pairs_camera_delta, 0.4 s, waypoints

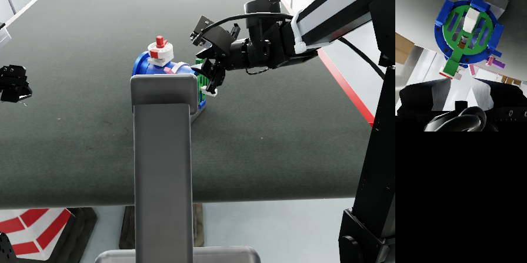R -1 -155 671, -74 -4 67, -37 86 -36, 33. L -342 -74 555, 15 15 98, -97 -14 17, 59. Camera 507, -1 -75 -66

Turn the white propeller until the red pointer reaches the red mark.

R: position x=+38 y=+30 z=-7 rotation rx=+30.0 ry=-3.5 rz=-11.1 grip=+1 | L: position x=+0 y=+0 z=+0 grip=+1
